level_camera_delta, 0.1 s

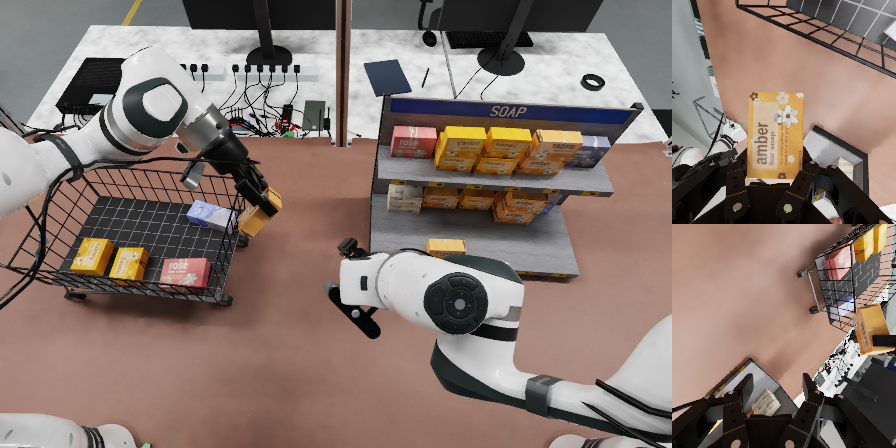R 43 681 341, -28 80 54, -68 -56 47, 68. L -136 664 472, 55 77 -32, -16 47 87, 63. Camera 1011, 0 84 54, 100 0 0

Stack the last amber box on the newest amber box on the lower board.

R479465492514494495501 L533494500489489495460
